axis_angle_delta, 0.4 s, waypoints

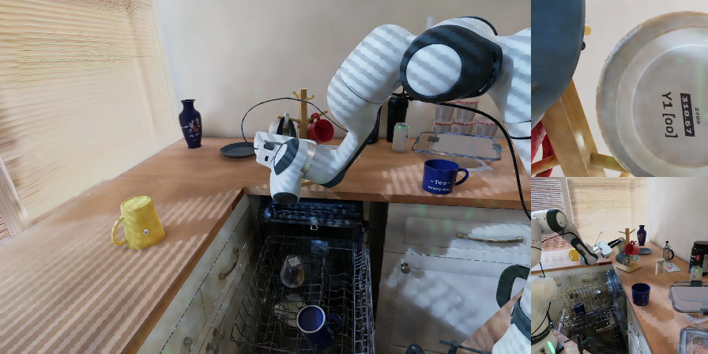R 766 23 235, 74 -55 38, 49 83 25, 15. Camera -60 605 478, 79 -46 -40, -53 -85 -7

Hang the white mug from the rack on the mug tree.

position: 0.0 -0.3 -0.5; rotation: 0.10 -0.98 -0.18 0.1; gripper: 0.0
